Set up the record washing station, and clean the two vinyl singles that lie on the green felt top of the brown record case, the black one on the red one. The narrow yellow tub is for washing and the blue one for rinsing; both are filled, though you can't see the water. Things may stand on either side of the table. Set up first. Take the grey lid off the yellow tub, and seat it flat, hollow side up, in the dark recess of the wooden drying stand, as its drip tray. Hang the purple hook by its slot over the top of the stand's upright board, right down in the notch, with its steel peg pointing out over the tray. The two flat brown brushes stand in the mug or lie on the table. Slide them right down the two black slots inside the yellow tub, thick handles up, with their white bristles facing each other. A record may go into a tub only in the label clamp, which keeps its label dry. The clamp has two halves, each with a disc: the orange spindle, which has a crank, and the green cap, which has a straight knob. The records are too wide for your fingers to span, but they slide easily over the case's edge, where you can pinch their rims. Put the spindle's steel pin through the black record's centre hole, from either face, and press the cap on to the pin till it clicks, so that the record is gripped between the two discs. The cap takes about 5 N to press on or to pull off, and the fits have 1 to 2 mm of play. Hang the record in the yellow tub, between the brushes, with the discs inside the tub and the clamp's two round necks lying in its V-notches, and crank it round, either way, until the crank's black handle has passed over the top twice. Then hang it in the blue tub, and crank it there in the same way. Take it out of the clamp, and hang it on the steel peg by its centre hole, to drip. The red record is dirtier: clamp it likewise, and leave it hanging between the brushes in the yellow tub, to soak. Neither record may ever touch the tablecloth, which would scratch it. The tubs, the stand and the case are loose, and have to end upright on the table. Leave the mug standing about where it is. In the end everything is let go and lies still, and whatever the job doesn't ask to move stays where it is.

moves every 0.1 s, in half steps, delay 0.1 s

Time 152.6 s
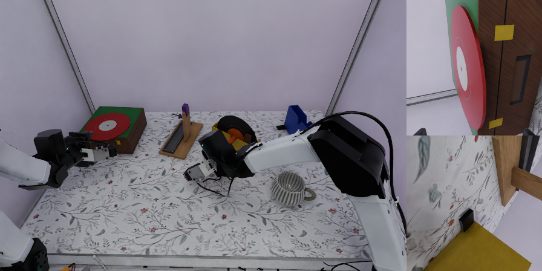C540 R503645393482556581449425541014 L395631400507534594497594466071

R535504462492498497490
R537496460494498497490
R535486462
R530478463
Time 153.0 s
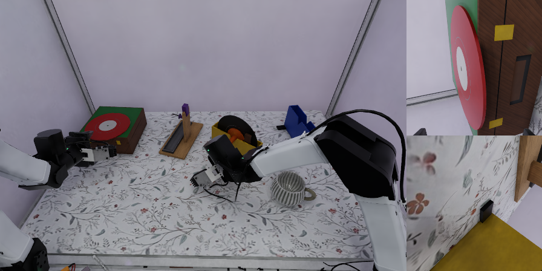C540 R509646389484558580446427543014 L395631400507534594497594466071

R526468469500500504490
R523462472
R517454476503500506490
R512448481503500508490
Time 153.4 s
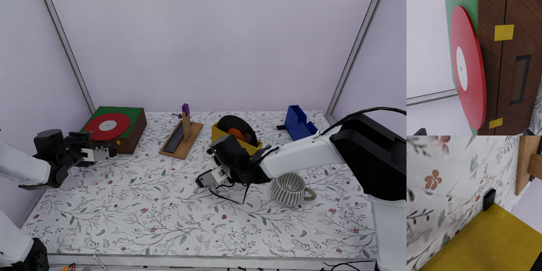C540 R512643386483558579447427543014 L395631400507534594497594466071

R506444487507500509490
R499440492507500511490
R490440499509500511490
R483440504511500511490
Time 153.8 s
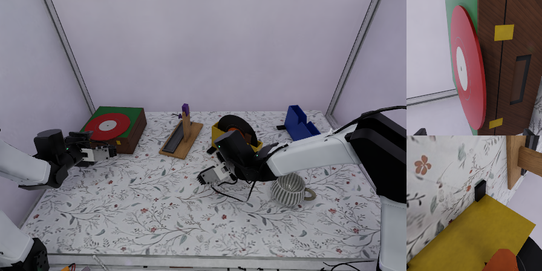C540 R514638385482557580449425542014 L395631400507534594497594466071

R479440512511500513490
R471434521513500514490
R460432530512500515490
R456438533512500515490
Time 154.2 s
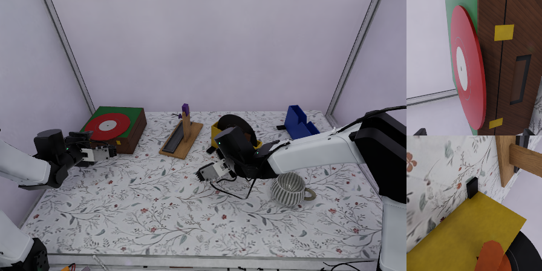C540 R512634387481554582451423540014 L395631400507534594497594466071

R454460533509500511490
R458490531506500505490
R462510530
R465514528
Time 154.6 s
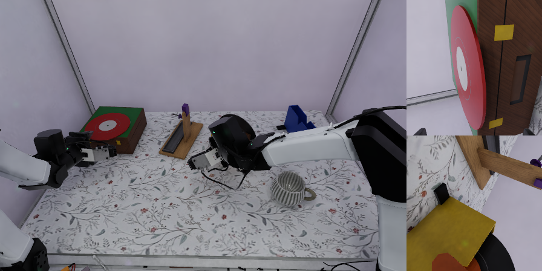C540 R506628392477550584456418537014 L395631400507534594497594466071

R467518524
R469524521502500498490
R476520515
R483522510500500498490
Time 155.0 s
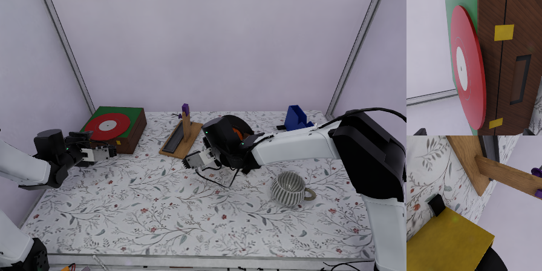C540 R501631395477550584456418537014 L395631400507534594497594466071

R487522507
R489524507498500496490
R489528507
R489524505
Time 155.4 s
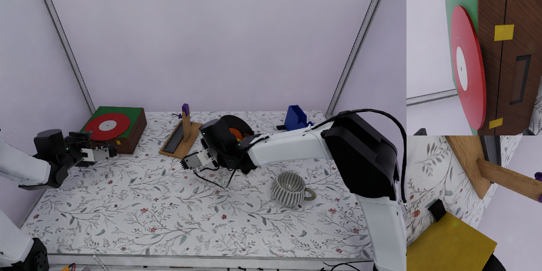C540 R500633396477550584456418537014 L395631400507534594497594466071

R494524501
R498526500496500496490
R498526498496500496490
R498526498496500496490
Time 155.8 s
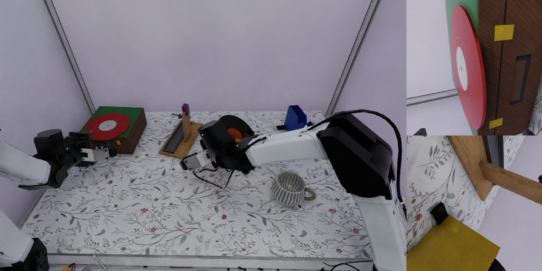C540 R499634396478550584455419537014 L395631400507534594497594466071

R498524498496500496490
R498524498
R498522498496500496490
R498522498
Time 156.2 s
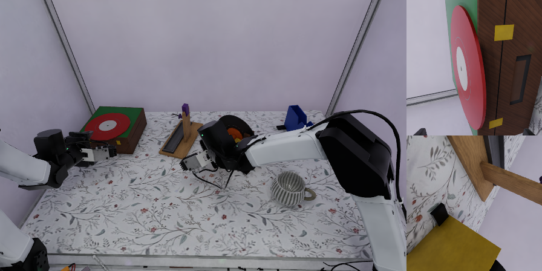C540 R499635396478550583455419537014 L395631400507534594497594466071

R500516496
R502508496
R502504496
R504502498
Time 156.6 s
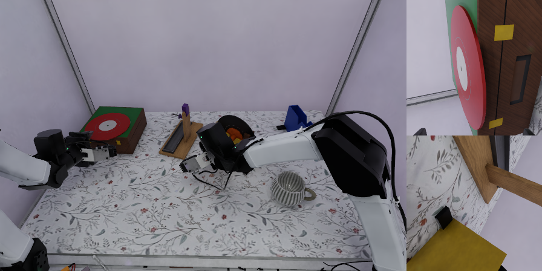C540 R499637397478551583454419538014 L395631400507534594497594466071

R504502498
R504502498
R502502496
R502502498
R504502498
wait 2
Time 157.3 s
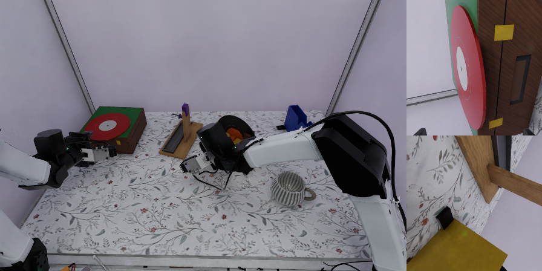C540 R499637396479552583454420538014 L395631400507534594497594466071

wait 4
R500504500
R498510502500500498490
R502524498498500496490
R504538496495500493490
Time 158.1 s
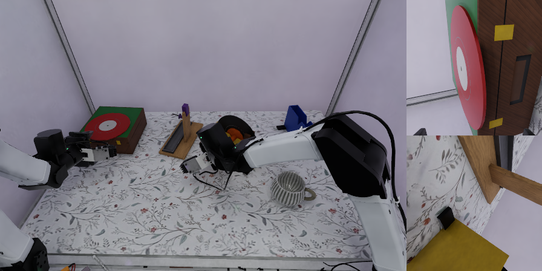C540 R499638396479552583453420538014 L395631400507534594497594466071

R513548491493500491490
R520558484491500489490
R525556475491500489490
R528548467491498489490
